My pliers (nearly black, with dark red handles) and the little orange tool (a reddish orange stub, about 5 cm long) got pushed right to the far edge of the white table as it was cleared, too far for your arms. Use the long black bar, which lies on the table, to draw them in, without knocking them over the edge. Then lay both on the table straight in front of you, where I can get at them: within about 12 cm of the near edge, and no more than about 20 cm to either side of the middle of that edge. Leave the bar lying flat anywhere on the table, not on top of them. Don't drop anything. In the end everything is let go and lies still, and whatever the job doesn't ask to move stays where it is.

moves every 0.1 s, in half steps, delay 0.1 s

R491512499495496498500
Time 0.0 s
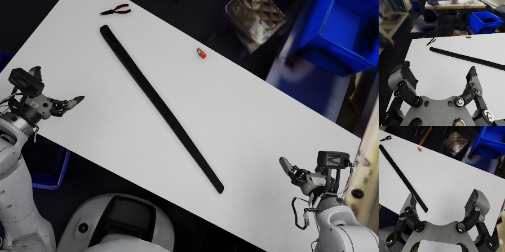C574 R617663259502562579600501497121e625674150 L454686311552526582584500446121e432715196

R480524498490494497500
R459546495481486495490e515448483
R443564493473480492490e519434488
R442580489466478486485
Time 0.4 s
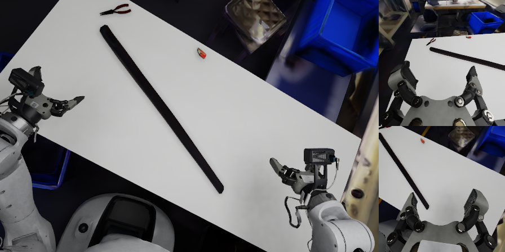C574 R609672259497571570600498506112e626670151 L454686311552526582584500446121e432715196

R429584490463474485490
R418584495465470488486e498512570
R413582499466470490490e504480563
R422584495465472488486
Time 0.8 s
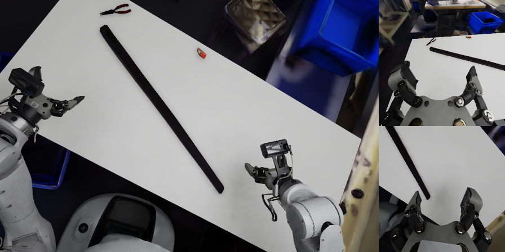C574 R596689256493586550597494524098e627667159 L454686311552526582584500446121e432715196

R424582494464472487490
R422584493464470487486
R422584495464472487490
R426586494464472487487
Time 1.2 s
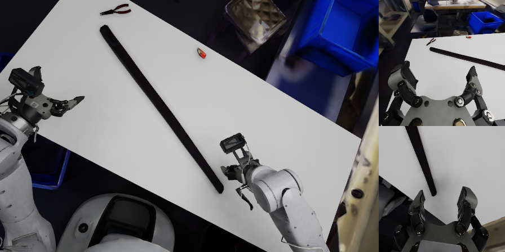C574 R581707254494597524590495544081e626660174 L454686311552526582584500446121e432715196

R429588495467472488491
R443584497475478491491
R455582497480484493495e466500564
R475564497490492496500e479492539
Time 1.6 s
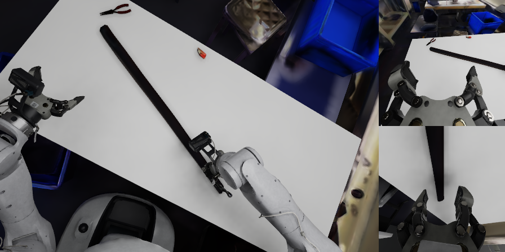C574 R567727253499600501580500560066e620658191 L454686311552526582584500446121e432715196

R491544499497496497500
R498520501
R499508498
hold
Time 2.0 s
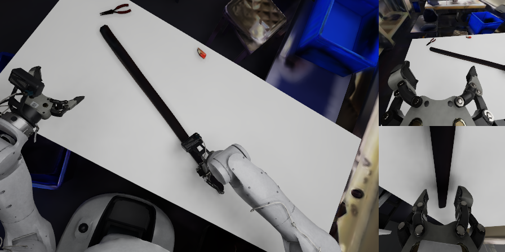C574 R566732253500600500579500561066e618658195 L454686311552526582584500446121e432715196

hold
R500506500
R500510500500502500500
R499512498
R499512498500504500500e497472510
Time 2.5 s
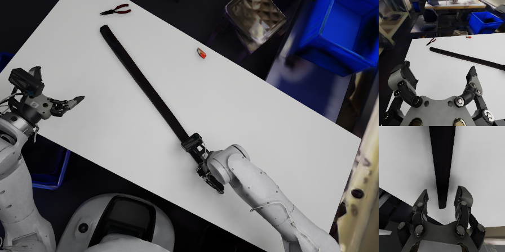C574 R566733253500600500580500560066e618657195 L454686311552526582584500446121e432715196

R500514500e496464512
R506508504
R503508501
R500510500
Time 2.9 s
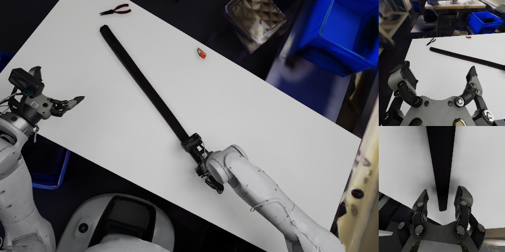C574 R566736253500600500581500559066e618654196 L454686311552526582584500446121e432715196

R500512500e496482510
R500514500e494476511
R503510501
R501510502
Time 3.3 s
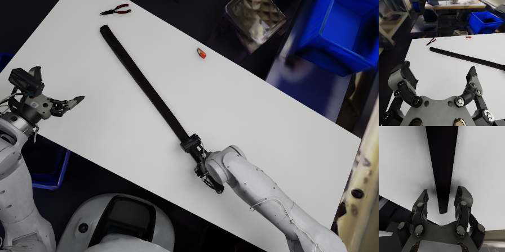C574 R566738253499600500581501559066e617652197 L454686311552526582584500446121e432715196

R500510500
R500512500
R500500500
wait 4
R500500500
R500500500500500500460
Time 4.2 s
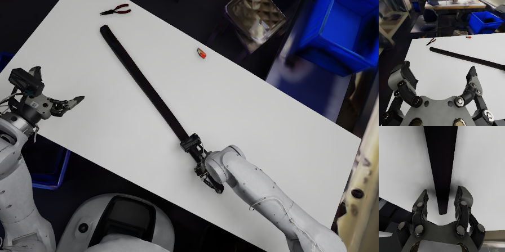C574 R566739253500600500581500559066e617651198 L454686311552526582584500446121e432715196

R500500500500500500460
R502500499500500500460
R502498499500500500465
R502498499500500500468
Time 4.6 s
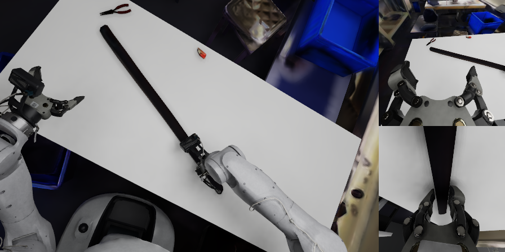C574 R566739253499600500581501559033e617651198 L454686311552526582584500446121e432715196

R502500499500500500468
R503500501500500500468
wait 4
R502496499
R502492499
R516484507502500495490
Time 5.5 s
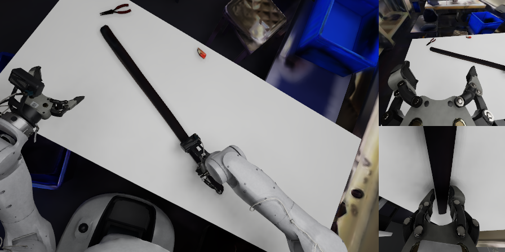C574 R567738253499600500581501559033e617651197 L454686311552526582584500446121e432715196

R531480511505500491490e503470497
R561482523511498485490e508466488
R586484530515498479490
R601488535516498476490
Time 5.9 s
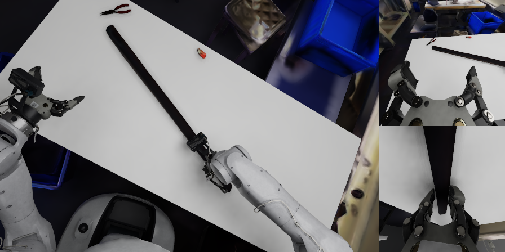C574 R578735257510599506579488560033e619646195 L454686311552526582584500446121e432715196

R607490534518498475490
R611490534517500473490
R613490534517500473490
R609490535518498475490
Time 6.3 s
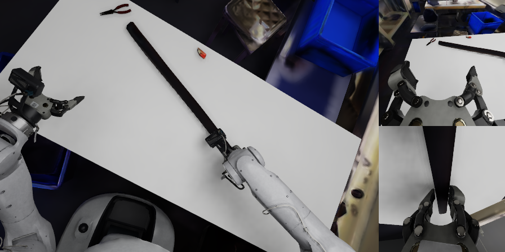C574 R598733263527595517574468559033e621644191 L454686311552526582584500446121e432715196

R609492533518498475490
R582492542515500479490
R555494551510500483490
R503496570506498489490
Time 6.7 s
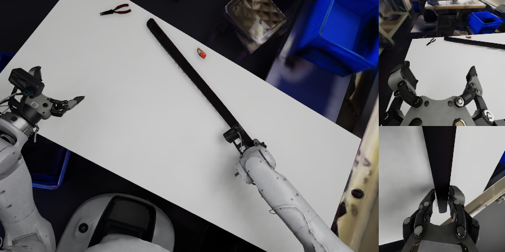C574 R617732271542586528567450555033e622644190 L454686311552526582584500446121e432715196

R463500580503498492490
R433500590
R422500595
R416500597
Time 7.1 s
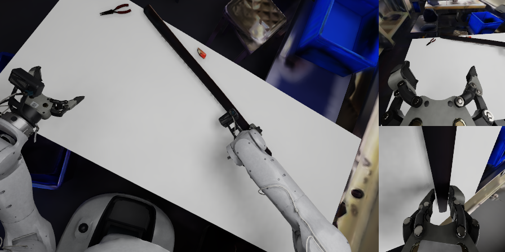C574 R612731287546584530564445554033e613646203 L454686311552526582584500446121e432715196

R414500596
R415502593
R415502593
R426502578498498501490
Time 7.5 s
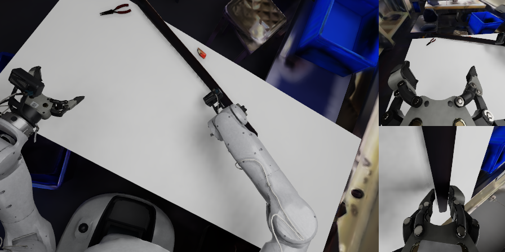C574 R598731305546584530564445554033e596650217 L454686311552526582584500446121e432715196

R433502564498496501490
R452502537500492500490
R467502514500488500490
R484502498500486500490
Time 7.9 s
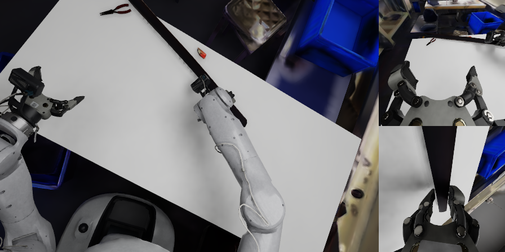C574 R587731316545584531562446557033e581653224 L454686311552526582584500446121e432715196

R492500490500484500490
R495500487498484501490
R497498486496484502490
R495500487494484502490
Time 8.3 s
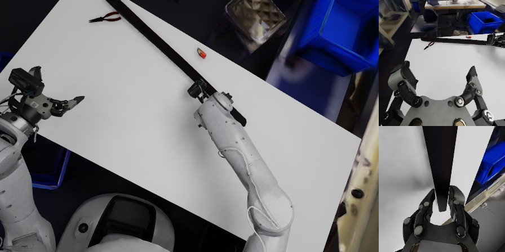C574 R586732314541584535555447564033e586652223 L454686311552526582584500446121e432715196

R494500485494482502490
R494500485495482504490
R496500484493482505490
R497500486490484506490
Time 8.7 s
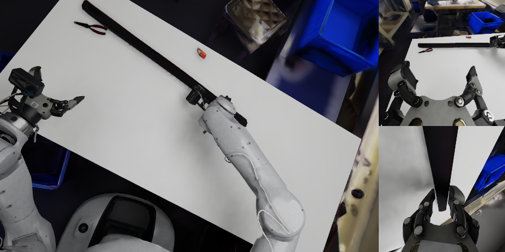C574 R584732310534587535547452574033e592649220 L454686311552526582584500446121e432715196

R494502485488484507490
R494502485488484507490
R494502485486484508490
R492502486487484510490e510506494
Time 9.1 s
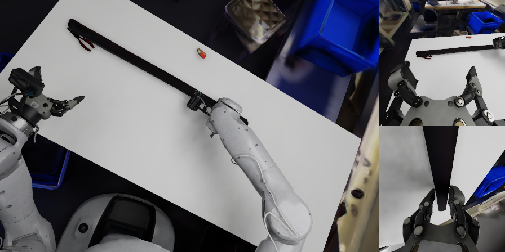C574 R584733307527591531540460582033e594648219 L454686311552526582584500446121e432715196

R493502488487486510490e508506494
R494504485486486508490
R492504486486486508490
R490504487486484508490
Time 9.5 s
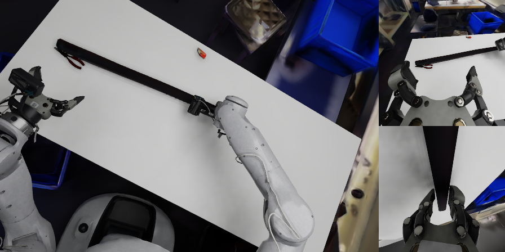C574 R583734304519596523532472590033e595648218 L454686311552526582584500446121e432715196

R493502488485484506490
R498502484485488506490
R503504481487494505490
R525504472493502503490
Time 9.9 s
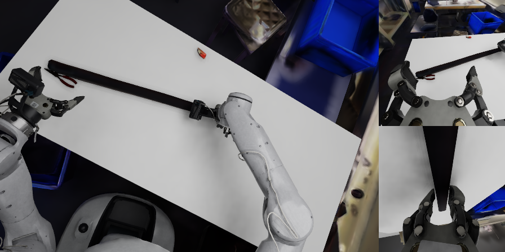C574 R583734300512598513524484596033e596648217 L454686311552526582584500446121e432715196

R543502463496508502490
R569500452498512501490
R581498445500514500490
R593498436500512500490
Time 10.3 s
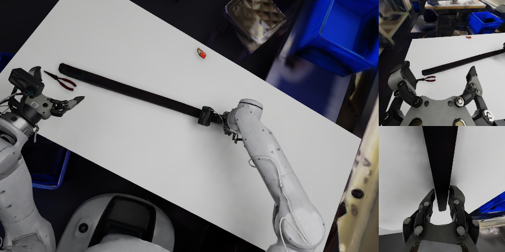C574 R592735292512599510529486595033e603647213 L454686311552526582584500446121e432715196

R598496432500510500490
R589498438501510502490
R581498443501510502490
R557498459501508502490
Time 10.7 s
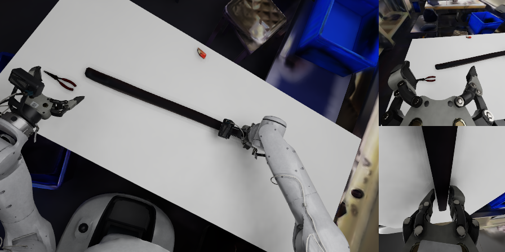C574 R611735279513599509536486592033e615645201 L454686311552526582584500446121e432715196

R537498474
R513498488
R503498497
R496498502
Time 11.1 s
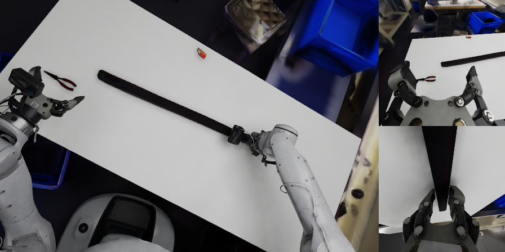C574 R618735274513599509539487591033e619645195 L454686311552526582584500446121e431714197

R497498503
R497498503
R497498503
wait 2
R511498495502500499490 L499504503498504505500
R526498489504502498490 L495510504497510510500
R554498474505506496490 L490518508495518519493
R575498463507508495490 L484526513492524529493
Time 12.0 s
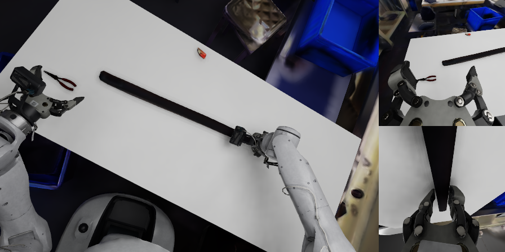C574 R621734273514598511539484591033e621645192 L454688312555530578581503442120e427713199

R597498452509510496490 L480530519492530533488
R605498446509510496490 L478534520491532536492e382440548
R609500445508512494490 L478536520490534539488e377424548
R607500445510512494490 L476542516489536541492
